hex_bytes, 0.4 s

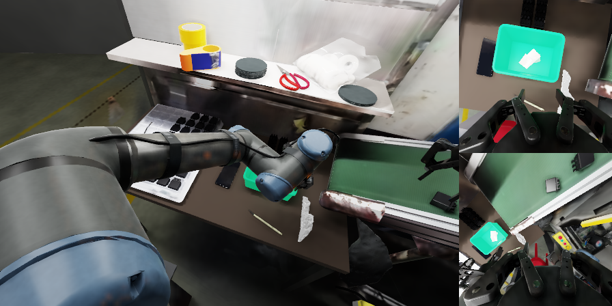R 494 375 235, 0 100 0, 50 0 -86, 60. L 224 616 379, 5 97 23, 98 0 -19, 70. Camera 778, 2 75 66, 100 -3 0

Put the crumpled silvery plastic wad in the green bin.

80080080080080080050E78280779A80180580F33B
